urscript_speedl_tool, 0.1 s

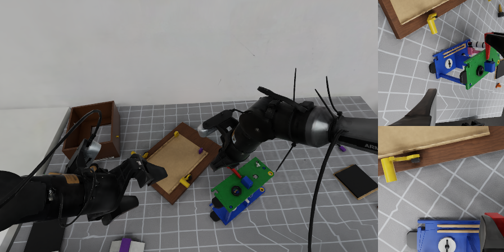R 84 475 294, -15 97 20, 81 1 59, 11. L -93 372 174, 62 69 38, 64 -72 27, 86. Camera 597, -2 75 66, 100 3 0

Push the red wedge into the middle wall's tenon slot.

speedl(in_tool([0.000, 0.000, 0.000, 0.00, 0.00, 0.00]), a=5) # right
rq_move(255) # right
speedl(in_tool([-0.023, 0.011, 0.028, -0.09, -0.09, -0.10]), a=5) # left
rq_move(35) # left
